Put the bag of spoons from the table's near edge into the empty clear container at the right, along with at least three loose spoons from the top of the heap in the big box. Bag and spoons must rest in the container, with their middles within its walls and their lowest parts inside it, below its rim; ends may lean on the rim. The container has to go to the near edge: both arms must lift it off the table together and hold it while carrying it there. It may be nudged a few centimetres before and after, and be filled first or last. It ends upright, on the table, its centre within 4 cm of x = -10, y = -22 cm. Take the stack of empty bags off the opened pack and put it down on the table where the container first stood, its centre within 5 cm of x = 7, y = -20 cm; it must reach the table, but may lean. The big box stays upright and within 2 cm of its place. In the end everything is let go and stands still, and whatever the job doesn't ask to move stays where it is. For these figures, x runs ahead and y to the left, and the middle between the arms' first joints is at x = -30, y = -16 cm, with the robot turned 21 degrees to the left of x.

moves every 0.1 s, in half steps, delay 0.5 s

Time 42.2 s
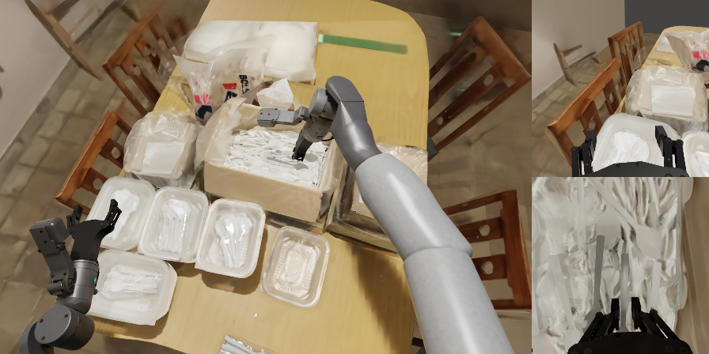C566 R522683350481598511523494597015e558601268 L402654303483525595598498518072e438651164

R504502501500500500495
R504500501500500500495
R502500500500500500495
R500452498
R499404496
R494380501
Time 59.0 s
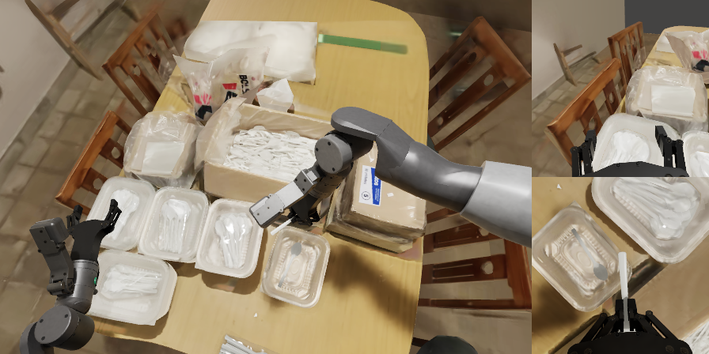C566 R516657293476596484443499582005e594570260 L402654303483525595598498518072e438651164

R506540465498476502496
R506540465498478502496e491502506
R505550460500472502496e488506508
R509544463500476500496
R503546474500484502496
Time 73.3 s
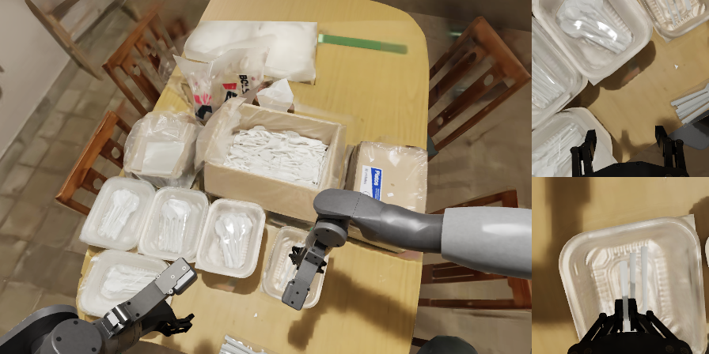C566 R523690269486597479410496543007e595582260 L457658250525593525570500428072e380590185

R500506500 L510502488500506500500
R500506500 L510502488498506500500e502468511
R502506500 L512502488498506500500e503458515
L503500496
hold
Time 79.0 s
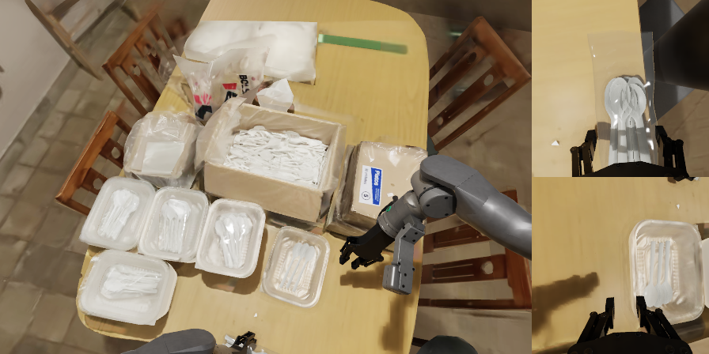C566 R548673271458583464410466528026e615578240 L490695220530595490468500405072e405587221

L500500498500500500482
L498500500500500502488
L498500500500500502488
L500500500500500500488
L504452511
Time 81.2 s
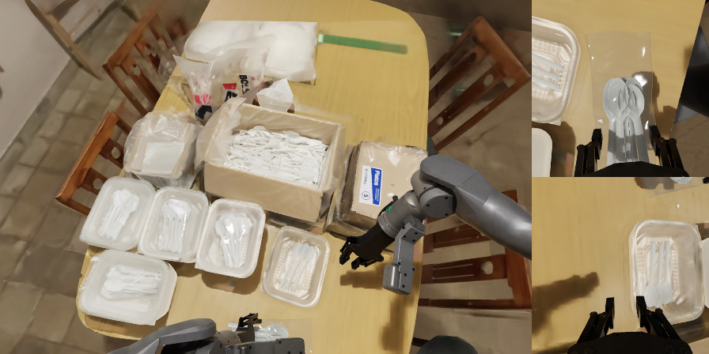C566 R548673271458583464410466528026e615578240 L496678233533594502501502400058e402589218

L531502542501462494490e534516516
L530500546501462494490e534498524
L522502549502462498490
L526502547502462498490
L529502544503462496490
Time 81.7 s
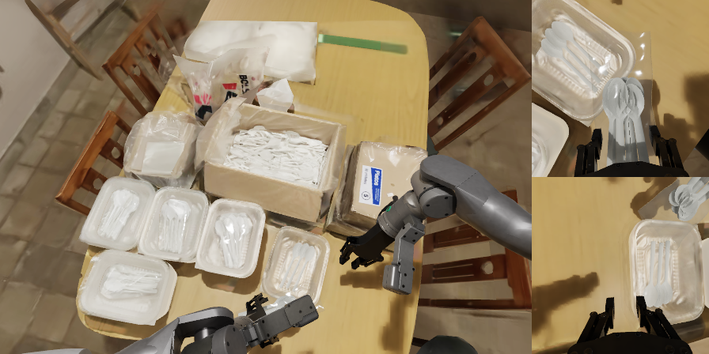C566 R548673271458583464410466528026e615578240 L504676245532593518541503409058e407602218

L529502546503462496490
L527502543501462496490
L529502544501460496490
L529502544503460496490e553498520
L526518537501466496490e549496519
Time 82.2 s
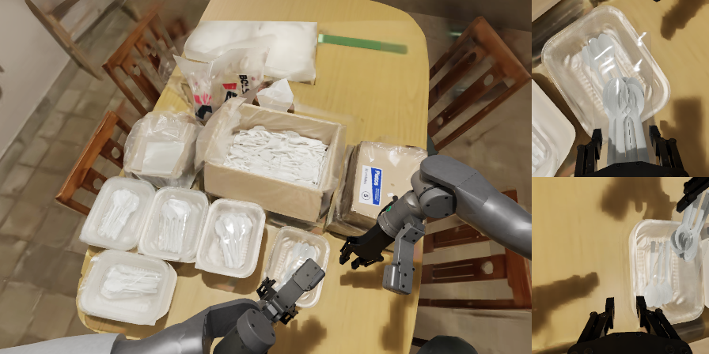C566 R548673271458583464410466528026e615578240 L511676257527592530570502429058e417607223

L516528535502474500490
L512532526502476500490
L508520512500488500490
L502520502e507488507
L498522502e503486509
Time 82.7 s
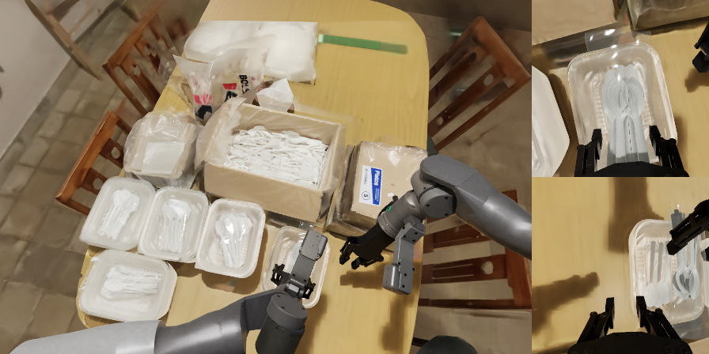C566 R548673271458583464410466528026e615578240 L517677267519590538590500456058e428610226

L495520503
L498518502
L502516500
L502516500
L500516500
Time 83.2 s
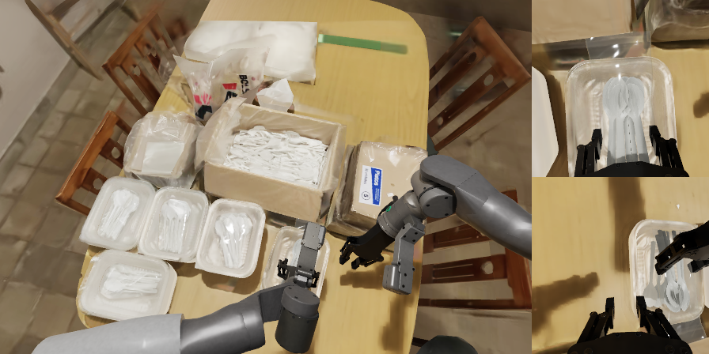C566 R548673271458583464410466528026e615578240 L520683272514590541595499470059e435611227

L500516500
L500510500
L500506500
hold
Le501492504
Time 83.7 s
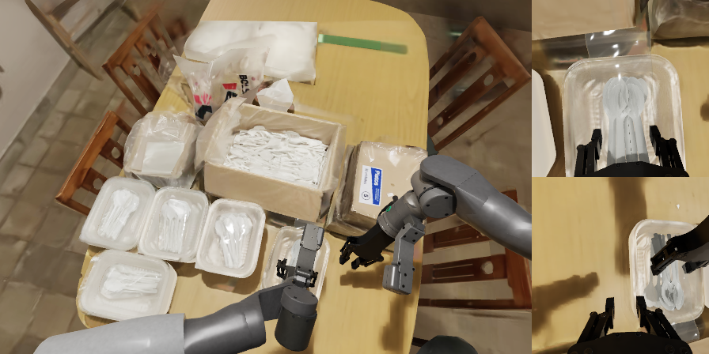C566 R548673271458583464410466528026e615578240 L520686272513590541595500470059e436611227

Le501492504
hold
hold
hold
hold
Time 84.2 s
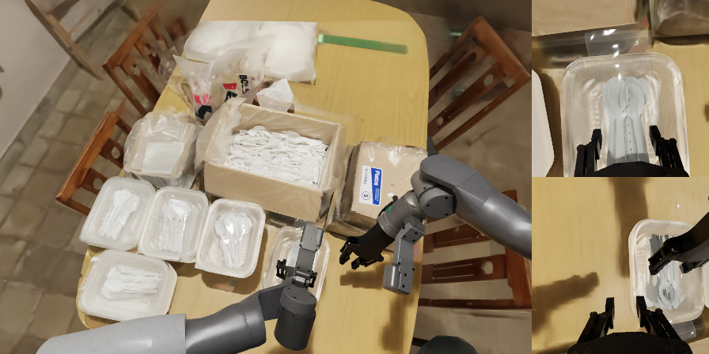C566 R548673271458583464410466528026e615578240 L520689272513590541595500470059e436612227

R490508498498498502500 L500498500500500500515
R480516497 L500496500500500500515
R483518495 L500468500500500500510
R487516494 L502438498
R487516496 L502426502
R483518495 L483456517492510488481
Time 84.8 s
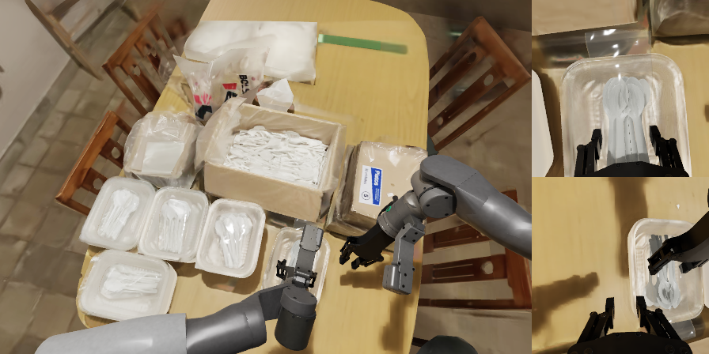C566 R548673271457583464410466528026e615578240 L520689272513590542595500470060e436611228

R481520493 L464484530481518480481
R489514494 L461496528488508490487
R489512494 L470498523490506490476
R487514496 L476500518486514485479
R487514494 L464500530488510488487
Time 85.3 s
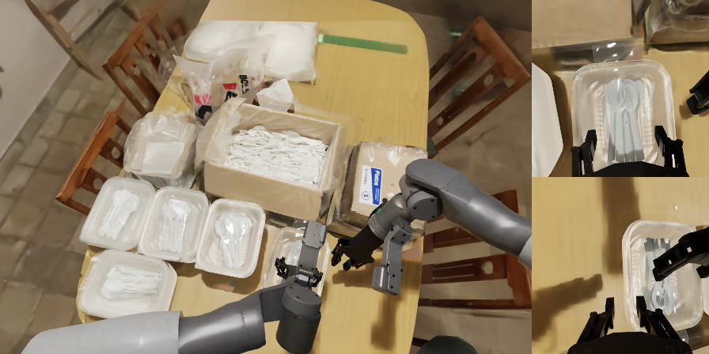C566 R544676270457582463410466527026e613579243 L520679272516591539595498468069e434607229

R492510497 L478500519493504493500
R492508497 L492508513496500497493
R492508497 L501514506498502498494
R494508497 L501516504498502498500
R494508497 L502516500
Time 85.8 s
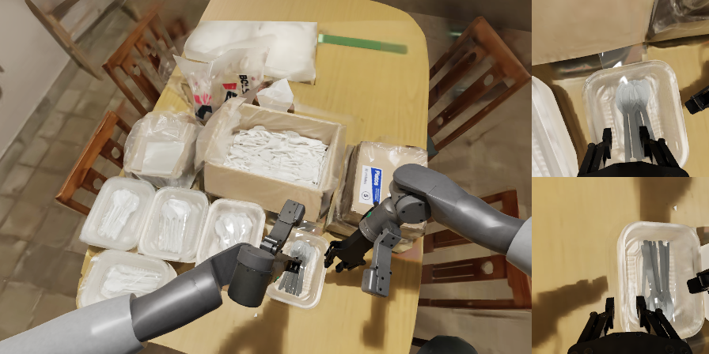C566 R540680269457582463410466527026e611580245 L513678277532592524588480458034e423604227

R494508497 L502514502496502499500e509516497
R494508497 L502514502e509516497
R494508497 L504514503
R496506497 L502508500
R500504498 L500504498
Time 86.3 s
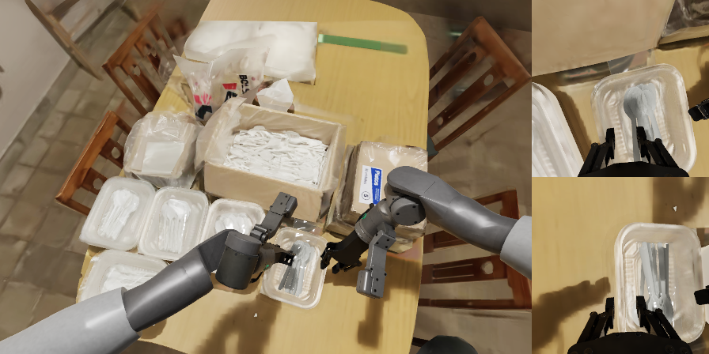C566 R538681269457582463410466527026e610580247 L512680280536591521587476457027e422604226

hold
hold
hold
hold
hold
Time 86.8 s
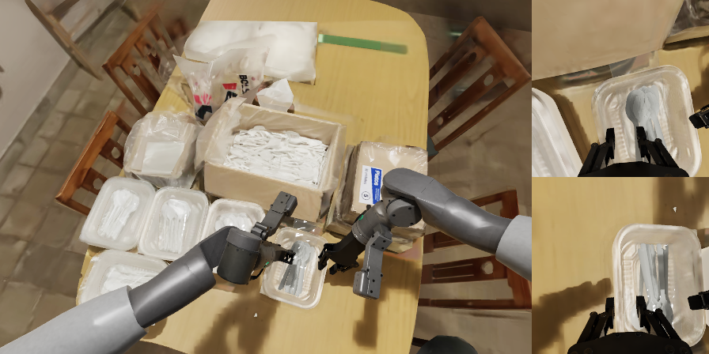C566 R537682268457582463410466527026e609581248 L512682281536591520587475457027e424606226

R489522492
R479544482502502502500
R483536479
R491520482
R493508493498500500474
R497502495498498500474
R500500500500500500486
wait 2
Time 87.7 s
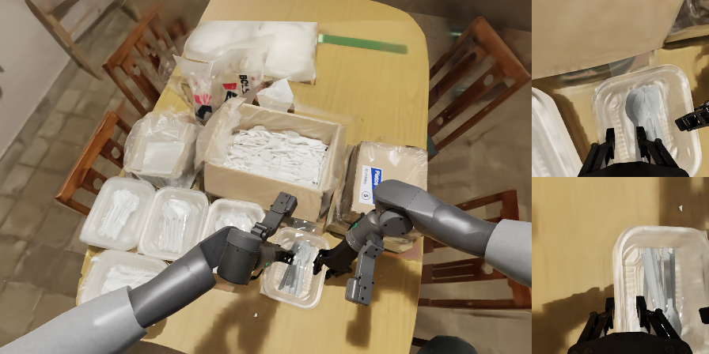C566 R534689266456582464411465528026e608583249 L512683281536591519587475457027e424606226

hold
R513500486500516500498
R526498470500532500498
R525500472498524498498
R514500480498512500498
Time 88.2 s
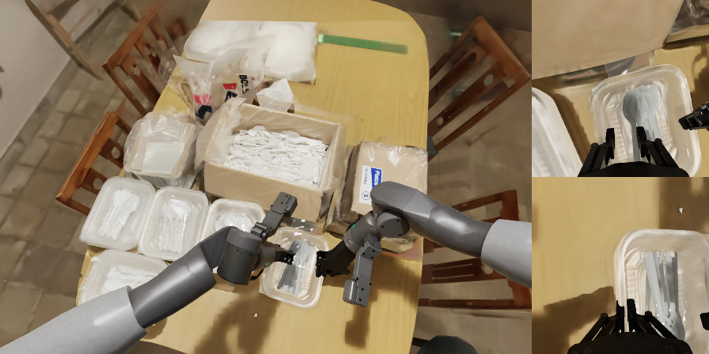C566 R534689265456582463411465528004e608583249 L512683281536591519587475456027e424606226

R506500491 L506518509498502500500
R505500495 L511534518
R503500496 L509534516498502500500
R501500496 L509524508
L505516505
L504508503500500500473
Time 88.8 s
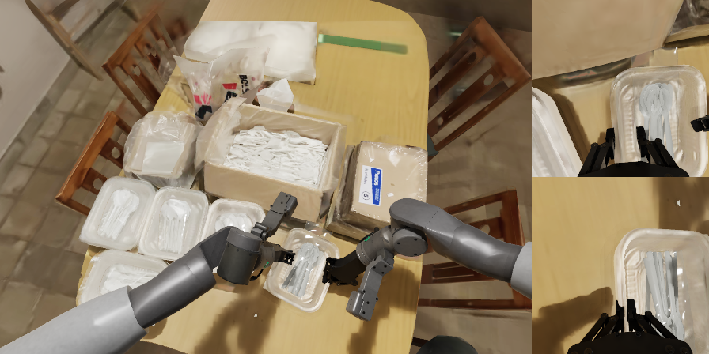C566 R537689262451582471417465543004e614582241 L512683281536591519586475456027e424606226

L502502502500500500473
L502500502500500500485
L504498501500500498495
L504498499
hold
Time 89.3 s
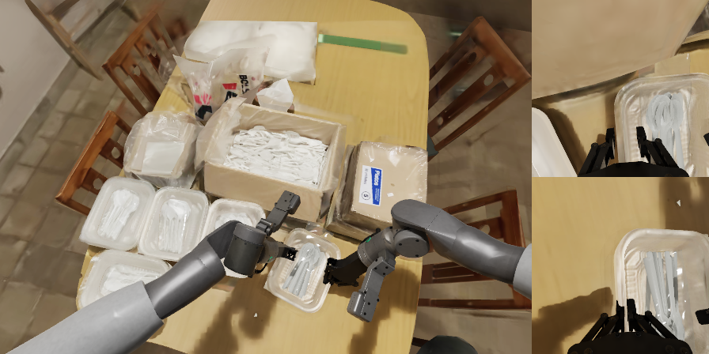C566 R538689261451582472417465543004e614581241 L514689284537591517585474455021e429608227

R501480492 L506476491
R503458484 L507456483
R499468494 L503466494
R498488502 L502484502
R497496504 L500494502
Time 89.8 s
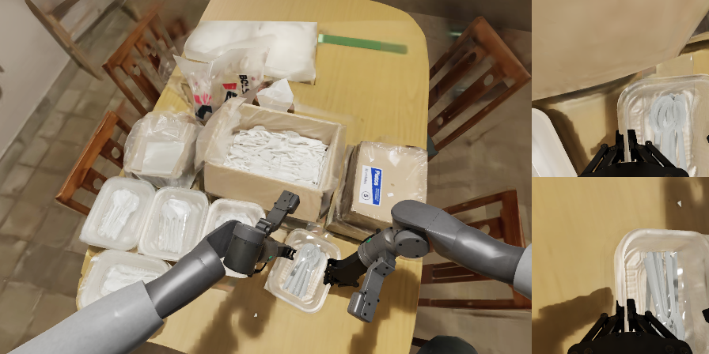C566 R538689261451582471417465543004e614581241 L514690284537591518586474455005e429608227

R497496504 L500496502
R497498504 L502496502
R497498504 L502496502
L500496502
hold
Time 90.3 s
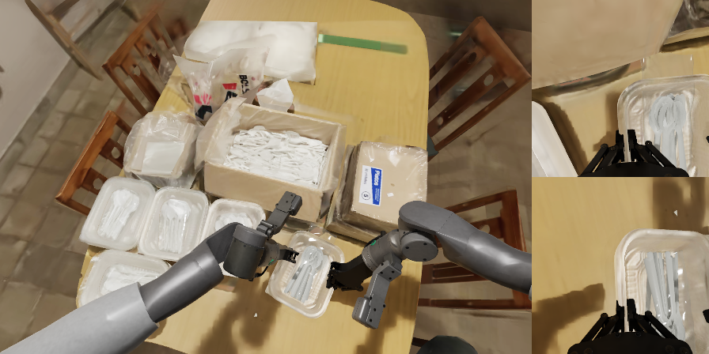C566 R539684258451582471417466543004e617580237 L515685282537591517585474455005e427607227

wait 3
R492486474 L494486475
R487474447 L487474447
R488476451 L490478452
R487484449 L489486449
R484488438 L484488438
R487492445 L490494443
R488498443 L490500441e472522475
R484500432 L486502432e467526468
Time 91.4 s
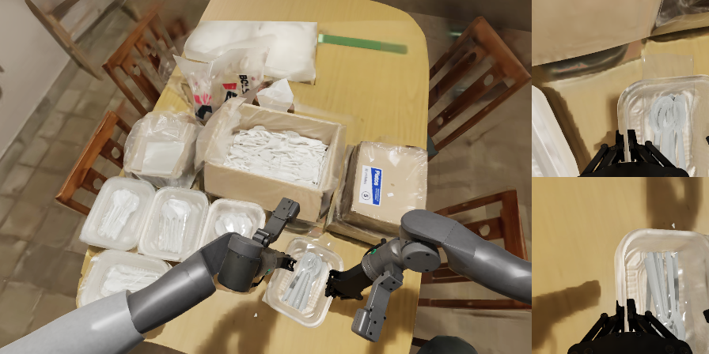C566 R537681253451582471417465543004e619579233 L513681276537591518586474455005e422607225

R488500441 L490504441
R489510449 L491514450
R488520451 L488522451
R490520454 L490524452
R494514466 L494518464
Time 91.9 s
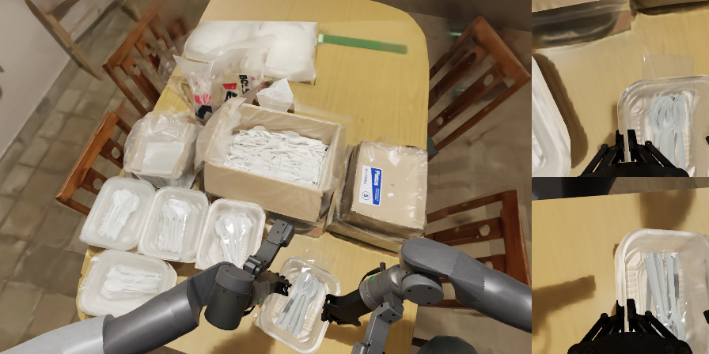C566 R533679239451582472417465543004e622578227 L509679263537591519586475455005e413608220

R498518479 L498522477
R498522487 L498526486
R500520490 L500524488
R499516492 L500520490
R499514494 L499518492
